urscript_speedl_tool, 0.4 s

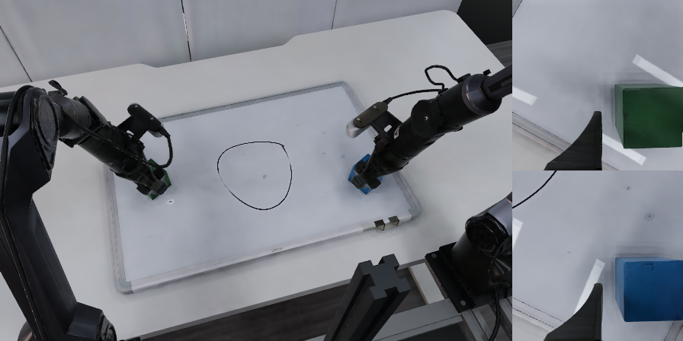R 231 708 514, -22 95 23, 74 1 67, 83. L -216 707 498, 24 94 22, 73 -3 -68, 84. Camera 774, 0 81 58, 100 0 0

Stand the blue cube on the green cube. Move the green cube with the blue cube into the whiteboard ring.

speedl(in_tool([0.001, 0.000, 0.034, 0.00, -0.01, 0.00]), a=5) # right
rq_move(166) # right
speedl(in_tool([0.003, -0.001, 0.034, -0.01, 0.00, 0.00]), a=5) # left
rq_move(165) # left
